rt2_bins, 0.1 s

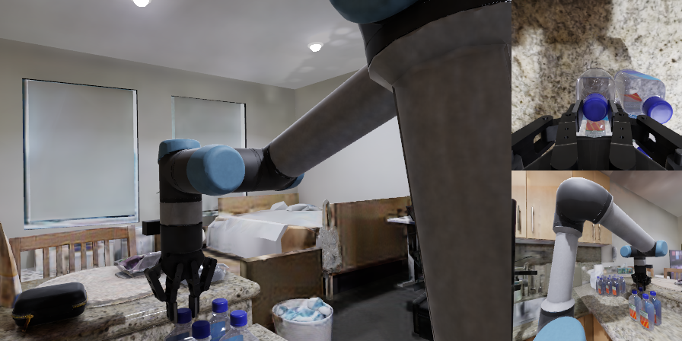R 520 140 183, 0 0 -100, 3 -100 0, 30. Camera -67 396 422, 81 -59 1, -59 -81 -3

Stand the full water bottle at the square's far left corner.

0 128 128 128 128 128 128 89
